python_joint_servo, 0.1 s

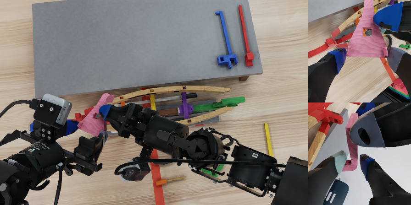R joints 28 25 -69 88 -68 2 9, 298 83 176, 51 80 -33, -1 39 92, 22. L joints 3 -48 19 110 -61 -4 42, 267 116 172, 46 -55 -70, -48 -81 32, 57. Camera 130 14 824, 26 -3 -97, -12 -99 0
right.servo_j([0.493, 0.437, -1.204, 1.530, -1.195, 0.028, 0.153])
right.gripper.move(0.022)
left.servo_j([0.047, -0.838, 0.323, 1.919, -1.061, -0.078, 0.733])
left.gripper.move(0.057)

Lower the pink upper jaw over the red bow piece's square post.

right.servo_j([0.511, 0.402, -1.209, 1.490, -1.203, 0.021, 0.161])
left.gripper.move(0.046)
